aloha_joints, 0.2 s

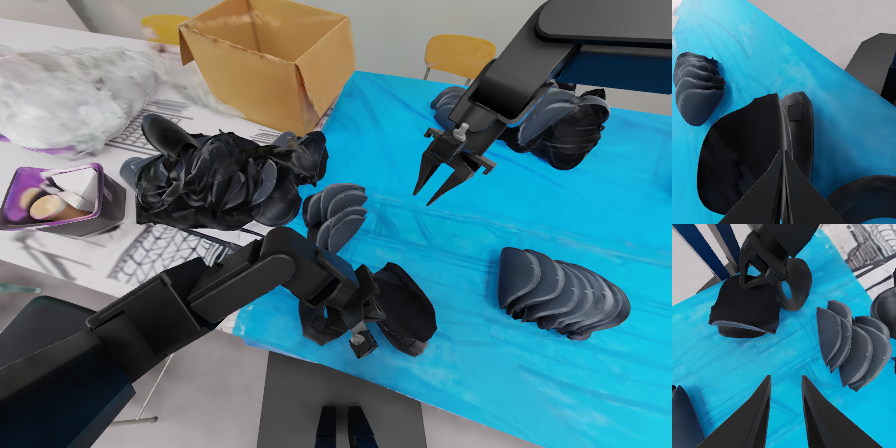R joints -90 41 99 -96 -48 73 17, 448 -126 264, -34 40 -85, 73 68 2, 26. L joints 22 -20 -56 117 -22 -75 -4, 279 -59 120, -26 -70 -66, -49 69 -54, 2. Torso joints 42. Base. Camera 216 25 569, 50 0 -87, 0 -100 0
[0.383, -0.348, -0.983, 2.050, -0.383, -1.301, -0.062, 0.02, -1.563, 0.709, 1.736, -1.669, -0.836, 1.282, 0.294, 0.26, 0.042, 0.000, 0.000, 0.000]

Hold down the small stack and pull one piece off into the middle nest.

[0.390, -0.349, -1.043, 2.041, -0.449, -1.243, -0.013, 0.00, -1.563, 0.709, 1.736, -1.671, -0.836, 1.282, 0.293, 0.26, 0.042, 0.000, 0.000, 0.000]
